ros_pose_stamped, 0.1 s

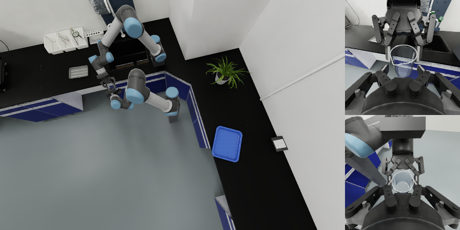R 540 40 269, -12 70 -71, 99 17 0, 55. L 539 53 231, 15 -81 -57, -98 -17 -1, 85. Camera 140 763 1468, -7 -23 -97, -95 30 0
right_pose: {position: {x: 0.5398, y: 0.0399, z: 0.2692}, orientation: {x: -0.596, y: -0.705, z: -0.247, w: 0.293}}
right_gripper: {position: 0.0545}
left_pose: {position: {x: 0.5390, y: 0.0531, z: 0.2310}, orientation: {x: 0.679, y: -0.571, z: 0.355, w: 0.295}}
left_gripper: {position: 0.0845}

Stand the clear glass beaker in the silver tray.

right_pose: {position: {x: 0.5490, y: 0.0197, z: 0.2688}, orientation: {x: -0.596, y: -0.705, z: -0.248, w: 0.293}}
right_gripper: {position: 0.0147}
left_pose: {position: {x: 0.5355, y: 0.0697, z: 0.2299}, orientation: {x: 0.680, y: -0.570, z: 0.354, w: 0.295}}
